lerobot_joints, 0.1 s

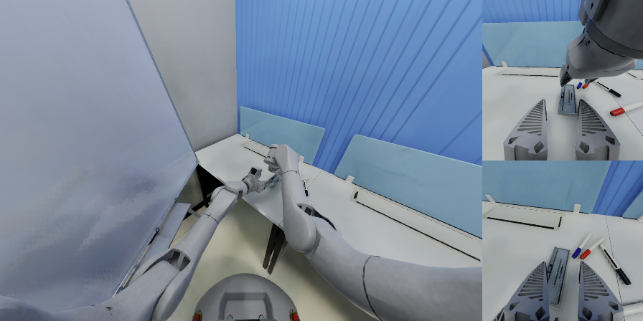R joints -18 19 10 -77 19 -58 -54, 716 -229 74, 53 -32 -79, -52 -85 -1, 81. L joints 35 -1 26 -82 2 30 -16, 671 -133 74, 69 -58 -44, -65 -76 0, 82. Base. Camera 53 23 664, 81 -1 -59, -1 -100 0
{"right_j1.pos": -18.3, "right_j2.pos": 19.4, "right_j3.pos": 9.9, "right_j4.pos": -77.0, "right_j5.pos": 18.9, "right_j6.pos": -57.5, "right_j7.pos": -53.5, "right_grip.pos": 68, "left_j1.pos": 35.4, "left_j2.pos": -0.6, "left_j3.pos": 26.3, "left_j4.pos": -81.8, "left_j5.pos": 1.5, "left_j6.pos": 30.0, "left_j7.pos": -16.4, "left_grip.pos": 68, "forward.pos": 0.0, "left.pos": 0.0, "turn_left.pos": 0.0}

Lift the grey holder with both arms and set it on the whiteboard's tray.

{"right_j1.pos": -14.6, "right_j2.pos": 19.2, "right_j3.pos": 11.5, "right_j4.pos": -70.0, "right_j5.pos": 18.9, "right_j6.pos": -54.4, "right_j7.pos": -53.8, "right_grip.pos": 68, "left_j1.pos": 32.8, "left_j2.pos": -1.6, "left_j3.pos": 27.0, "left_j4.pos": -76.7, "left_j5.pos": 1.5, "left_j6.pos": 27.8, "left_j7.pos": -17.0, "left_grip.pos": 68, "forward.pos": -0.2, "left.pos": -0.2, "turn_left.pos": 0.0}
